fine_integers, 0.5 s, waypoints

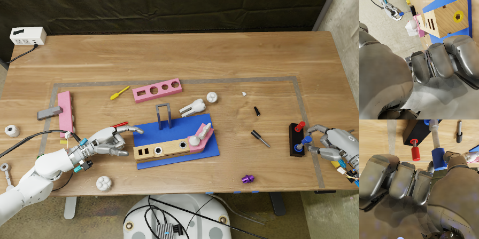R 431 -455 112, 27 53 -81, -94 34 -10, 19, tips -61 -150 225, -58 -179 227, -31 -146 129, -10 -149 126, 9 -156 117. L 436 133 130, -44 -90 -3, 80 -38 -46, 95, tips -64 112 217, -67 226 217, -20 149 122, 1 151 118, 20 157 110. Camera 107 0 1036, 42 -2 -91, -6 -100 0
43075,-45478,11186,-15002,20635,3752,1914,-6073,-15041,22536,-5818,-17891,22673,-3061,-14630,12911,-994,-14888,12567,933,-15564,11738,43612,13320,13008,13930,14113,-18344,9500,-6411,11157,21728,-6737,22596,21675,-1994,14946,12159,87,15132,11800,2014,15725,10983

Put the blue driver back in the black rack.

43213,-45617,10854,-14994,20672,3781,0,-6081,-15024,22547,-5803,-17856,22661,-3061,-14630,12911,-997,-14894,12560,933,-15565,11738,43636,13346,12997,13907,14129,-18348,9500,-6412,11156,21728,-6737,22596,21675,-1994,14946,12158,87,15133,11800,2014,15725,10983
